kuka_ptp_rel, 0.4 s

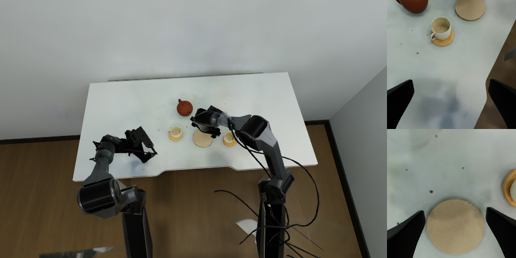R joints 55 124 -83 -23 53 94, 331 -49 43, 21 -16 -96, -61 -79 -1, 89. L joints 24 71 -29 -45 50 98, 223 235 136, 31 -49 -82, -86 -52 -2, 100. Camera -186 48 1072, 45 -3 -89, -7 -100 -1

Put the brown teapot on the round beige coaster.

R: PTP_REL {A1 -0.86, A2 1.96, A3 -11.33, A4 1.52, A5 1.77, A6 -21.03}
R: GRIP(93.3)
